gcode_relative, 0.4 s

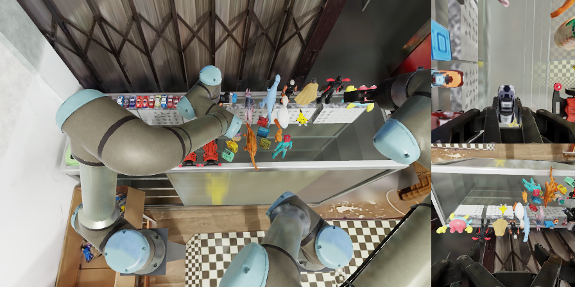R 379 -368 436, 48 0 -88, -1 100 -1, 87. L 552 54 20, 0 0 -100, -100 0 0, 28. Camera -13 55 1033, 40 -2 -92, -2 -100 1

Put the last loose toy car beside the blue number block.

T2 G91 G1 X14.8 Y-0.3 Z32.5 A0.1 B0.1 C0.0 S26.0
